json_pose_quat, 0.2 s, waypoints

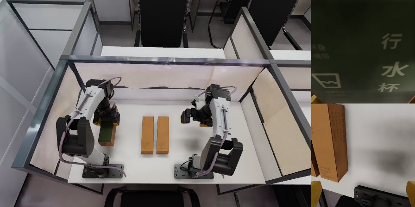R 203 -218 168, 1 31 -95, 0 -95 -31, 93. L 203 210 144, -24 1 -97, 0 -100 -1, 65. Camera -172 -13 931, 54 -2 -84, 0 -100 3
{"right": {"position": [0.203, -0.218, 0.168], "rotation": [0.158, -0.987, 0.001, -0.004], "gripper": 0.093}, "left": {"position": [0.203, 0.210, 0.144], "rotation": [0.003, -0.992, 0.001, 0.122], "gripper": 0.065}}

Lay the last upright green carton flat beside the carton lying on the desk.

{"right": {"position": [0.207, -0.222, 0.171], "rotation": [0.155, -0.988, 0.001, -0.011], "gripper": 0.094}, "left": {"gripper": 0.062}}
